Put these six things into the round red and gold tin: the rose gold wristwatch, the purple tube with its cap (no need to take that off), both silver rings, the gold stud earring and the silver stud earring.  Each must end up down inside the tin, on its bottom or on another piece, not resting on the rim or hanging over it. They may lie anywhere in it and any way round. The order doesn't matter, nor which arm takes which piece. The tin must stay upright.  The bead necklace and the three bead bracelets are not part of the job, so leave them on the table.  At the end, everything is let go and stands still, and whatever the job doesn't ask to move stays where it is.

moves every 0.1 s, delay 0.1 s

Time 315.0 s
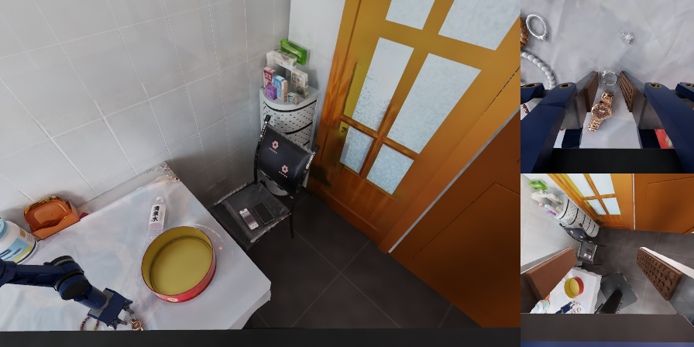C549 R626567308499584555576536446076 L376754301500600500531500595028 E500548

L498499500
hold
L499500501501501500493
L500500500501501500493
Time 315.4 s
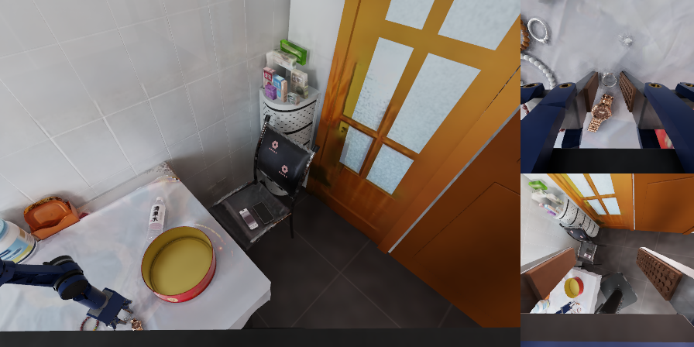C549 R626567308499584555576536446076 L375754301500600500531500595027 E500548

L500500500500500500494
hold
hold
hold
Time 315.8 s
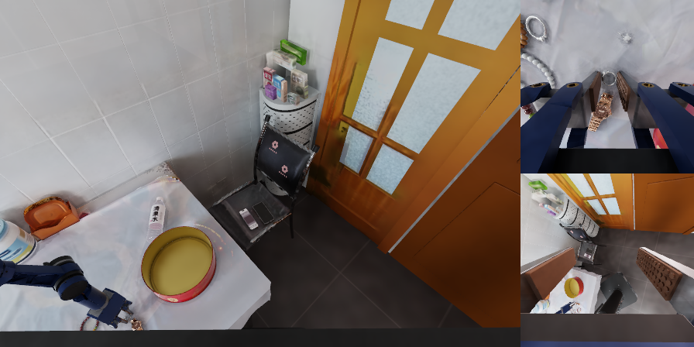C549 R626567308499584555576536446076 L375754301500600500531500595021 E500548

L501500500
L502500499
hold
L501500500
L502501499
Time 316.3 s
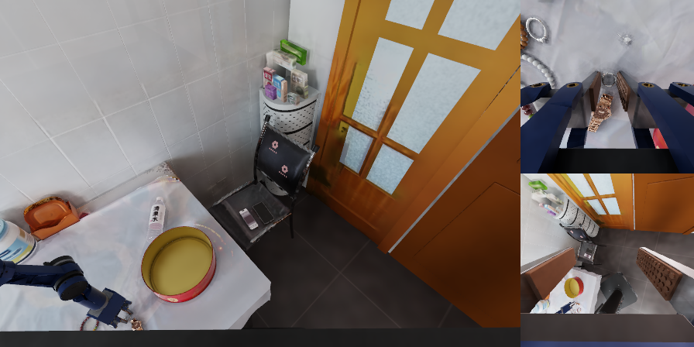C549 R626567308499584555576536446076 L375754301500600501531500595021 E500548

L502500499
L500500500
hold
hold
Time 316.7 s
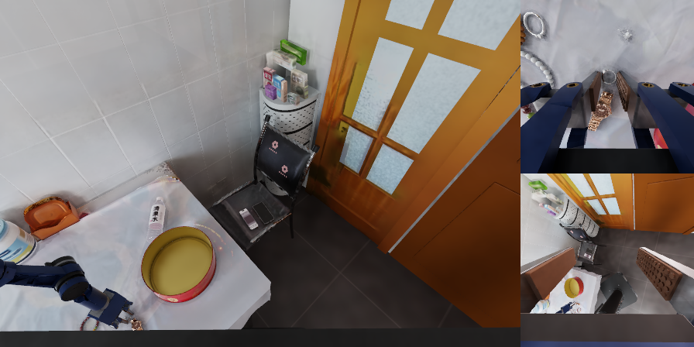C549 R626567308499584555576536446076 L376754301500600501532500595021 E500548

hold
L501500499
L501500497499499499500
L501500498499499499494
L500500499500499500494
